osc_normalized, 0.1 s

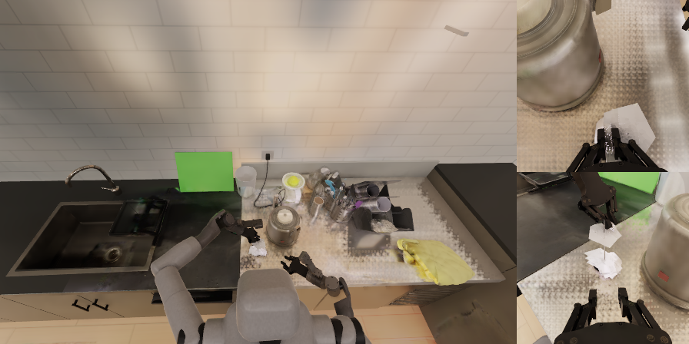R 344 -117 138, 60 72 -34, 77 -64 0, 27. L 478 15 118, 1 -67 -74, -100 -1 -1, 9. Camera -90 47 1247, 69 -3 -72, -3 -100 2

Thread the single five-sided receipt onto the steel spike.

[0.000, 0.000, 0.000, 0.000, 0.000, 0.000, 0.25, -0.003, -0.001, -0.065, 0.000, 0.000, 0.000, 1.00]
